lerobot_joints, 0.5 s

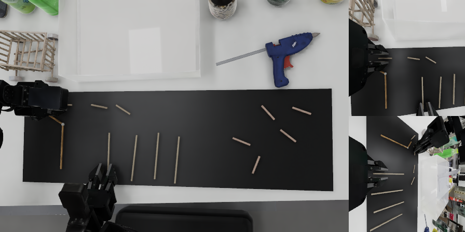R joints -12 -3 67 -84 -53 12 -71, 357 99 22, 71 -2 -71, -3 -100 0, 21. L joints -48 28 -60 -52 -18 11 -69, 527 221 20, -2 -21 -98, -100 8 0, 22. Camera 444 -207 862, 5 16 -99, -1 -99 -16
{"right_j1.pos": -12.3, "right_j2.pos": -2.6, "right_j3.pos": 67.3, "right_j4.pos": -84.1, "right_j5.pos": -53.1, "right_j6.pos": 12.1, "right_j7.pos": -70.6, "right_grip.pos": 19, "left_j1.pos": -47.9, "left_j2.pos": 27.6, "left_j3.pos": -60.3, "left_j4.pos": -51.7, "left_j5.pos": -17.9, "left_j6.pos": 10.6, "left_j7.pos": -69.0, "left_grip.pos": 20}

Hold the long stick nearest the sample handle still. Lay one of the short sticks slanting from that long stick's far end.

{"right_j1.pos": -12.4, "right_j2.pos": -2.6, "right_j3.pos": 67.4, "right_j4.pos": -84.1, "right_j5.pos": -53.1, "right_j6.pos": 12.1, "right_j7.pos": -70.6, "right_grip.pos": 8, "left_j1.pos": -47.6, "left_j2.pos": 27.4, "left_j3.pos": -60.2, "left_j4.pos": -51.6, "left_j5.pos": -17.9, "left_j6.pos": 11.1, "left_j7.pos": -68.6, "left_grip.pos": 8}
